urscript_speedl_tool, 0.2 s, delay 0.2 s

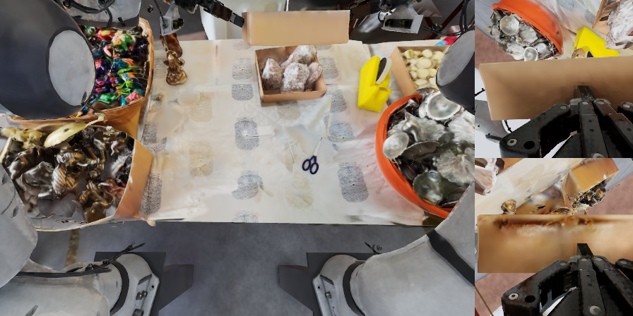R 270 398 579, -91 34 -24, 2 -54 -84, 0. L 8 397 570, 90 37 -21, -2 53 84, 1. Camera 701, 0 92 40, 100 -1 0

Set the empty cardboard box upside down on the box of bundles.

speedl(in_tool([0.127, -0.105, -0.018, 0.47, 0.57, -0.70]), a=5) # right
rq_move(255) # right
speedl(in_tool([0.044, 0.097, 0.122, -0.50, 0.39, 0.71]), a=5) # left
rq_move(254) # left
